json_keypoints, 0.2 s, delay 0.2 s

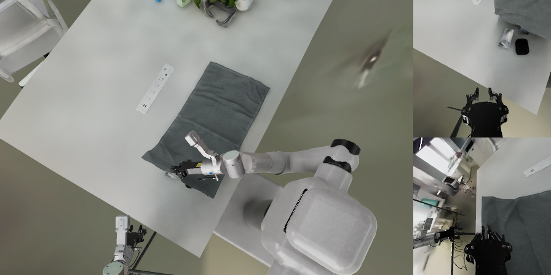R 473 39 219, 77 42 -49, 0 -77 -64, 9. L 503 319 133, 25 -44 -86, -87 -50 0, 30. Camera 301 92 1246, 12 -21 -97, -88 -48 0
{"right": {"points": [381.4, -10.4, 277.3, 473.4, 50.5, 227.9, 473.5, 28.3, 209.3]}, "left": {"points": [473.3, 371.5, 236.5, 481.3, 306.5, 132.9, 524.6, 331.3, 132.7]}}

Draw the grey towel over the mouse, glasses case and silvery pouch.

{"right": {"points": [381.0, 51.8, 233.6, 471.9, 101.0, 171.8, 472.1, 83.8, 161.6]}, "left": {"points": [473.5, 371.7, 236.8, 481.4, 306.7, 133.1, 524.8, 331.6, 132.9]}}
